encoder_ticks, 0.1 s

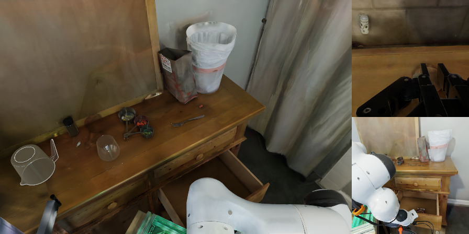R joints -67 85 12 -122 -41 195 -80, 303 -92 -389, 20 40 -89, -83 55 6, 19. Camera -198 -13 860, 62 30 -73, 42 -91 -1
1287,3010,2187,654,1579,4266,1136,19

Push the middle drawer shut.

1371,3019,2187,660,1618,4307,1171,20
